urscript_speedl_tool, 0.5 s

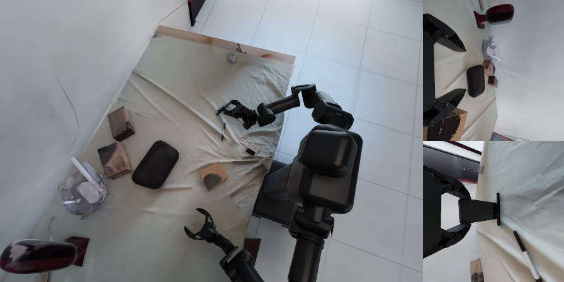R 105 1319 660, -56 52 64, -76 -1 -66, 69. L -113 1146 -44, -78 31 54, 57 0 82, 92. Camera 1449, 0 96 29, 100 0 0

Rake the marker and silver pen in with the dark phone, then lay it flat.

speedl(in_tool([0.046, 0.000, -0.076, 0.00, 0.00, 0.00]), a=5) # right
rq_move(182) # right
speedl(in_tool([0.000, 0.000, 0.000, 0.00, 0.00, 0.00]), a=5) # left
rq_move(7) # left
